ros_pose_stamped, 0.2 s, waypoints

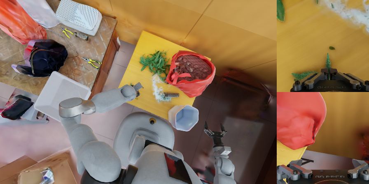R 302 -348 145, 79 20 -58, 24 -97 -1, 102. L 334 231 18, 21 -14 -97, -55 -84 0, 4. Camera 241 190 1271, 6 2 -100, 35 -93 0
right_pose: {position: {x: 0.3023, y: -0.3477, z: 0.1450}, orientation: {x: -0.883, y: -0.103, z: -0.455, w: 0.059}}
right_gripper: {position: 0.1018}
left_pose: {position: {x: 0.3336, y: 0.2315, z: 0.0181}, orientation: {x: 0.950, y: -0.284, z: 0.123, w: 0.036}}
left_gripper: {position: 0.0041}

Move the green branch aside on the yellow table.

left_pose: {position: {x: 0.3334, y: 0.2304, z: 0.0216}, orientation: {x: 0.950, y: -0.285, z: 0.123, w: 0.040}}
left_gripper: {position: 0.0000}
